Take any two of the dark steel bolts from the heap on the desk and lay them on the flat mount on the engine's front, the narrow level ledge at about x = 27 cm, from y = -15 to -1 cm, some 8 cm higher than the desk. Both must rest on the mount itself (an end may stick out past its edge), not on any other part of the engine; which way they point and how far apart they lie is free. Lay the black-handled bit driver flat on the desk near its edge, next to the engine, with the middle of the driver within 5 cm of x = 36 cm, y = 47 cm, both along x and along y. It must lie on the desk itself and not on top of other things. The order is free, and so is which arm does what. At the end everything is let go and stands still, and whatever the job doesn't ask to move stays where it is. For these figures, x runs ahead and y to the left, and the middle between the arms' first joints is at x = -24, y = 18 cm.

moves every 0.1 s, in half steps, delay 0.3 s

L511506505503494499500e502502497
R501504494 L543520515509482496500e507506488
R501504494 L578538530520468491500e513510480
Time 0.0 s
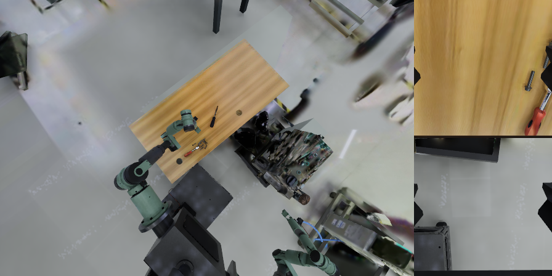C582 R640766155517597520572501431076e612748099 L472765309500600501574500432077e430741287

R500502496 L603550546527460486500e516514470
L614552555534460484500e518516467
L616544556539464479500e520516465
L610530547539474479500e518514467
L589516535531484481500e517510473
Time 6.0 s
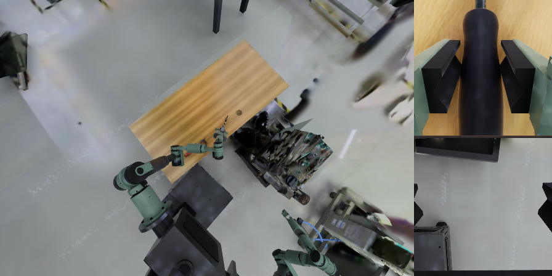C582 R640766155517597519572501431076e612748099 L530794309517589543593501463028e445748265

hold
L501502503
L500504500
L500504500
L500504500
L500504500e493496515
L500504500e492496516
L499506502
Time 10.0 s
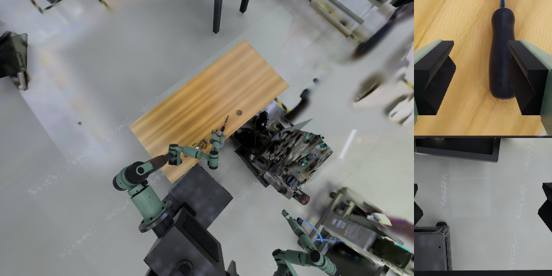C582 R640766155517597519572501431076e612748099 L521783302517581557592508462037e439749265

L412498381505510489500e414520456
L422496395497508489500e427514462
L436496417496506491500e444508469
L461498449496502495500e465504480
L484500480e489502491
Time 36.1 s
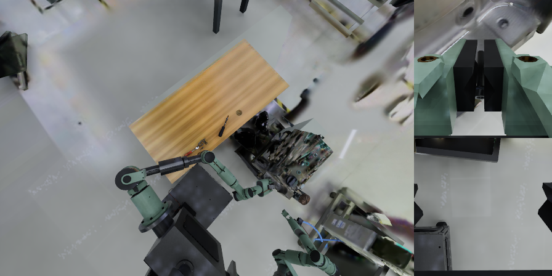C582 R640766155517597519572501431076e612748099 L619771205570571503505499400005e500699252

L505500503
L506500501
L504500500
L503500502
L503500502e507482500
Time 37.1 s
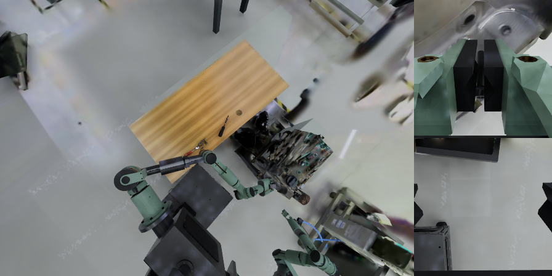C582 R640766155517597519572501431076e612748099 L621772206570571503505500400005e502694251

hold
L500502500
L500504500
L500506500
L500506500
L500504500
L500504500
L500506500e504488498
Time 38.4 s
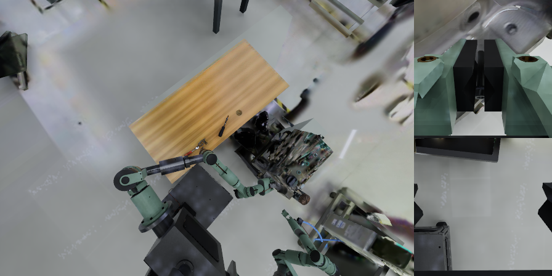C582 R640766155517597519572501431076e612748099 L621773207570571503505500400005e503693251

L500500500
hold
hold
hold
L500500500500500500515
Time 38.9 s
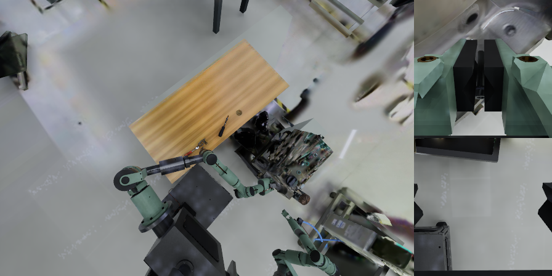C582 R640766155517597519572501431076e612748099 L622773206571571503504500400005e503693250

L500500500500500500515
L500502500500500500513
hold
hold
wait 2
L480460497
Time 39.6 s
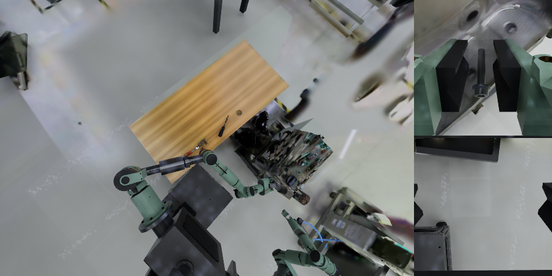C582 R640766155517597519572501431076e612748099 L621774206570571503505500400018e503692252

L459422493
L447404495
L437404496
L463442498
L492482502
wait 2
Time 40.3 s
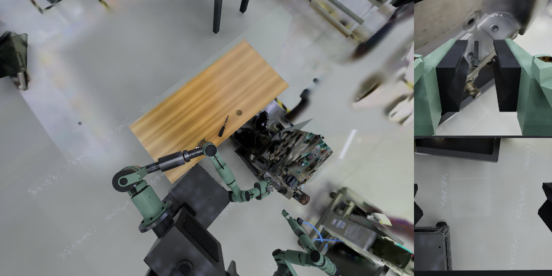C582 R640766155517597519572501431076e612748099 L609756204570571503505499400018e502684261

hold
hold
hold
hold
hold
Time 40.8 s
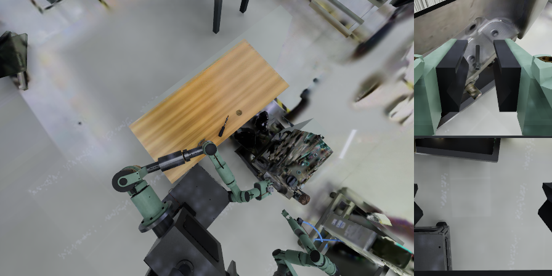C582 R640766155517597519572501431076e612748099 L609754204570571503505500400018e502682262

hold
hold
hold
hold
hold
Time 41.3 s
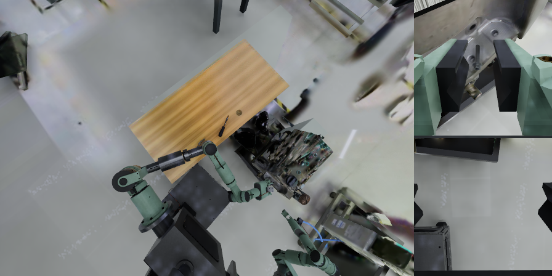C582 R640766155517597519572501431076e612748099 L609754204570571503505500400018e502682262

done
